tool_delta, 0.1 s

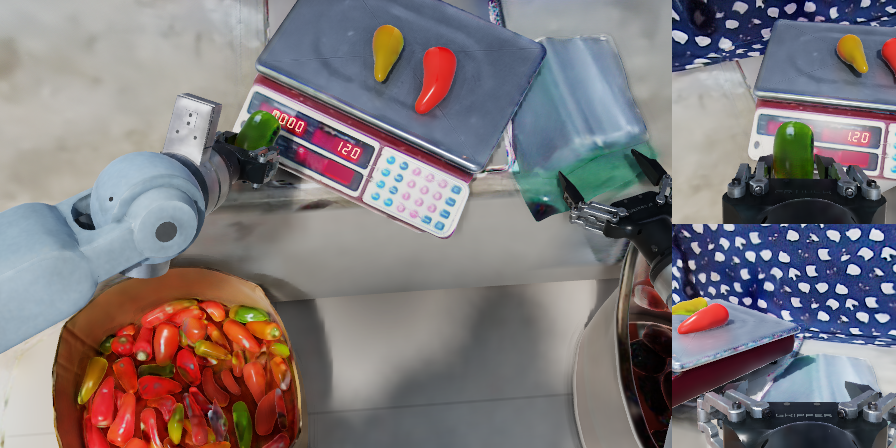R 337 824 439, -30 29 91, 95 1 32, 104. L -99 787 443, 22 74 63, 94 2 -35, 47. Camera 1381, 0 92 39, 100 0 0

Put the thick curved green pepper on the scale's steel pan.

L551504510503499501493
